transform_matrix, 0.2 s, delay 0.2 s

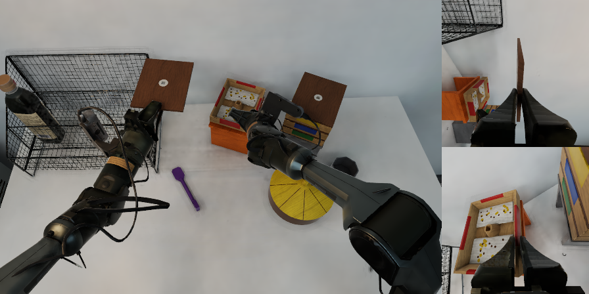R 483 -97 143, 75 -5 -66, -37 -86 -36, 8. L 417 130 284, 93 -37 -1, 1 0 100, 6. Camera 25 15 792, 50 -3 -87, -5 -100 0
right matrix: 0.548 -0.366 0.752 0.483 -0.509 -0.860 -0.048 -0.097 0.664 -0.356 -0.658 0.143; gripper: 0.008
left matrix: 0.373 0.005 0.928 0.417 0.928 -0.004 -0.373 0.130 0.002 1.000 -0.007 0.284; gripper: 0.006

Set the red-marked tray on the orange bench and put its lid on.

right matrix: 0.559 -0.362 0.746 0.481 -0.498 -0.866 -0.047 -0.096 0.663 -0.345 -0.665 0.137; gripper: 0.000
left matrix: 0.373 0.005 0.928 0.417 0.928 -0.005 -0.373 0.130 0.003 1.000 -0.006 0.284; gripper: 0.000
